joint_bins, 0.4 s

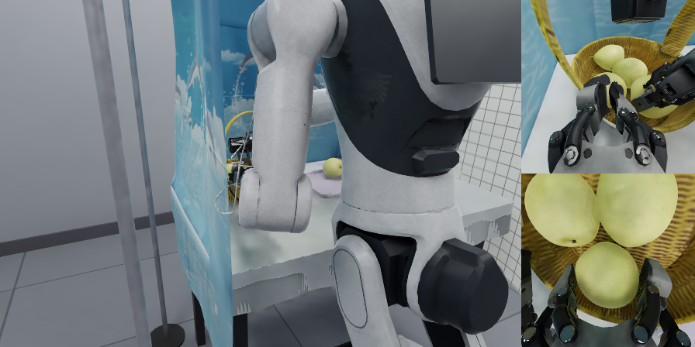R joints -21 -87 1 -60 -8 25 52, 455 101 56, 18 32 -93, 53 -83 -19, 85. L joints 101 -78 -70 -97 81 15 7, 437 177 108, 98 -10 -15, -10 -99 -1, 0. Camera -563 546 507, 85 -38 -35, -41 -91 0

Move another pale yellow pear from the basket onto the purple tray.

114 165 133 54 108 174 80 93 128 128 128 128 128 128 128 0
